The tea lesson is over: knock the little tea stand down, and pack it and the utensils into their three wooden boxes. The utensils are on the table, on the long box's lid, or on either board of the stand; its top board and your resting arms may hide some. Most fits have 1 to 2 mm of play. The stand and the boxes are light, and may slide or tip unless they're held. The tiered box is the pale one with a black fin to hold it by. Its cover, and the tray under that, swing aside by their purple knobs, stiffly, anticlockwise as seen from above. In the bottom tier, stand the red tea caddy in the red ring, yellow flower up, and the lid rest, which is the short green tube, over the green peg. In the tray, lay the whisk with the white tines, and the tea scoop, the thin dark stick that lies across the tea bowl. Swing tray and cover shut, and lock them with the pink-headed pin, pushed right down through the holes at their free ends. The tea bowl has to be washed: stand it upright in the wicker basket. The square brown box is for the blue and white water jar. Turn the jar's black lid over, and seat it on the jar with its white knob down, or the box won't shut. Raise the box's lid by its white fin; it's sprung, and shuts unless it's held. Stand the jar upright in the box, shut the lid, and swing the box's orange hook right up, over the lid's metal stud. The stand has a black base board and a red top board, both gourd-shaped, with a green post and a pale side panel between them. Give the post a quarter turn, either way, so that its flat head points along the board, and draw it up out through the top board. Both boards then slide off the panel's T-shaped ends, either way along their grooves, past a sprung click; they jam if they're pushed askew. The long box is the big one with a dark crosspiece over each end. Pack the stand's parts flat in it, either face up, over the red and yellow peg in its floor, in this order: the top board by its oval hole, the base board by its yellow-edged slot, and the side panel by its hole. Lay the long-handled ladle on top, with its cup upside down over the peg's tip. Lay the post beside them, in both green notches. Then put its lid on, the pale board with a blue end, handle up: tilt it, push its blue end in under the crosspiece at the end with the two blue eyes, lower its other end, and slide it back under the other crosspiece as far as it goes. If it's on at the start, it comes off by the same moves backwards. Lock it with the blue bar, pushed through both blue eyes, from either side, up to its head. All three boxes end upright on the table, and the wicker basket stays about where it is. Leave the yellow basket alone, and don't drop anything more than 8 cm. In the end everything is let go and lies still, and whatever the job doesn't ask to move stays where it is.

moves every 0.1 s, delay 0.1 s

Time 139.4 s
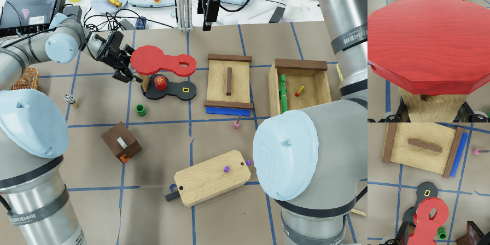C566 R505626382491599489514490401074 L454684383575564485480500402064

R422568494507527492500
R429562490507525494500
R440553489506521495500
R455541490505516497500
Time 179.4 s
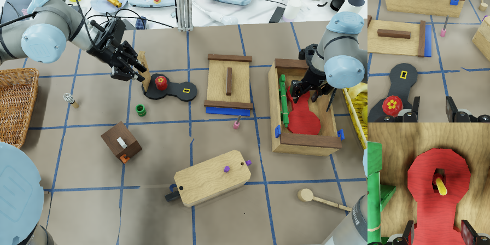C566 R599693356504599485600497502061 L461657359563577488493491401036

L529543402500487512500
L526543396501486511500
L523543393501486511500
L519543390502485510500
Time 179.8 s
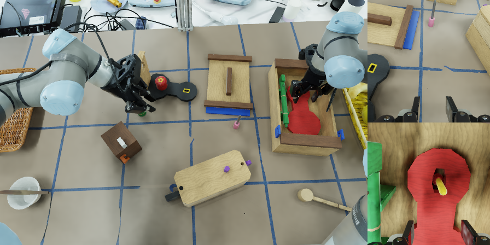C566 R599693356504599485600497502061 L468667336556582495504491401036

L516542390503485509500
L512541391503485508500
L509539394503486506500
L506536399503486505500
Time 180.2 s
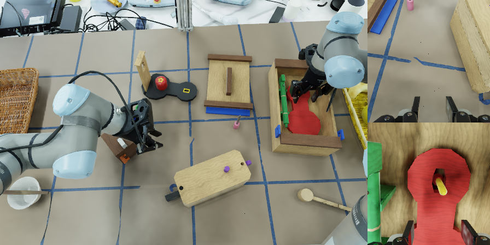C566 R599693356504599485600497502061 L472677310550587503517494402036

L503533405504487504500
L501529413504488504500
L499526423503489503500
L498522434503491502500
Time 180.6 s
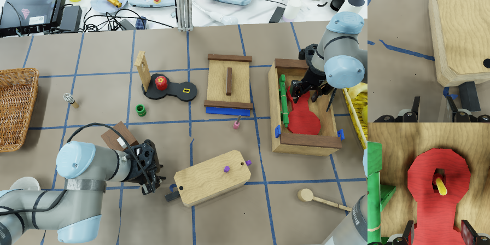C566 R599693356504599485600497502061 L473686287546588511528497404036

L498517447502493502500
L498512462502495501500
L499508476501497501500
L499505486
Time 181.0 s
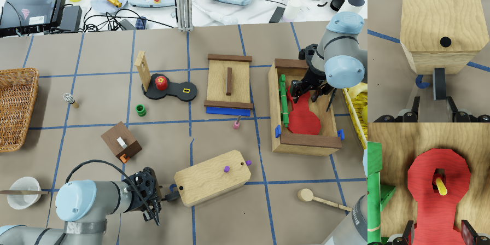C566 R599693356504599485600497502061 L473690273543589516534500406036

L500503493
L500501497
hold
hold
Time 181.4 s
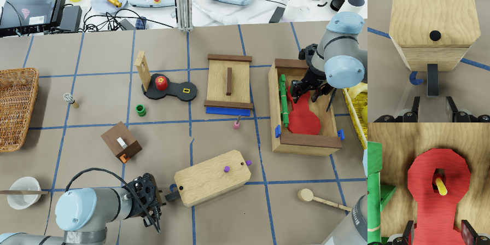C566 R599693356504599485600497502061 L473691271543589516535500406036

hold
R493485496500500500473
R485470491500500500473
R477456486500500500473
R472447483
